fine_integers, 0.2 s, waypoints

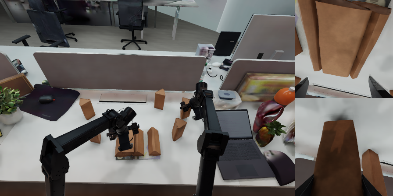R 559 -338 157, 47 12 -87, -37 93 -7, 68. L 361 48 127, 27 -7 -96, -23 96 -13, 80. Camera -72 -56 878, 69 -2 -72, 1 -100 3
55946,-33835,15716,-5155,25802,309,6795,36057,4805,12700,-3613,28514,-1501,7964

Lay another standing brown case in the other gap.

55444,-32126,18053,-7380,25087,-1105,4982,36156,5907,14491,-5497,28638,-3497,8755
